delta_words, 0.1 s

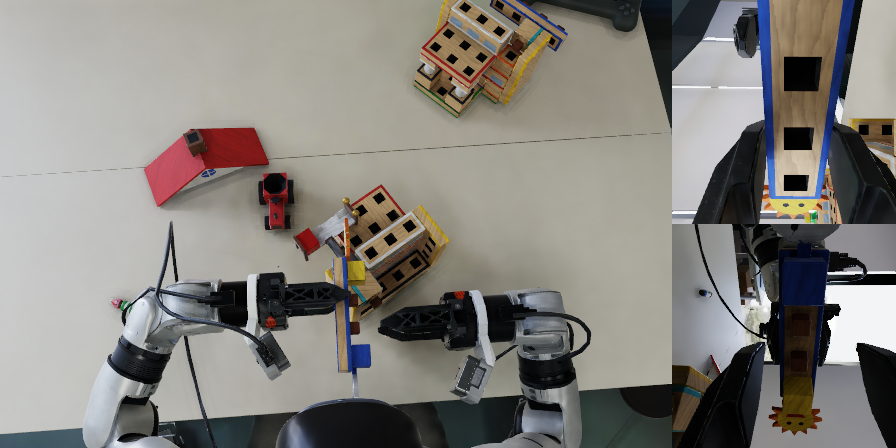R 61 715 114, -100 0 -7, 0 -100 -2, 52. L 5 719 148, 100 0 7, 0 100 0, 31. Camera 950, 0 95 31, 100 0 0

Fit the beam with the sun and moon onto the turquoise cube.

R left 1 down 5 near 1 tipnear 1 tipright 1 close 1 L right 0 close 14
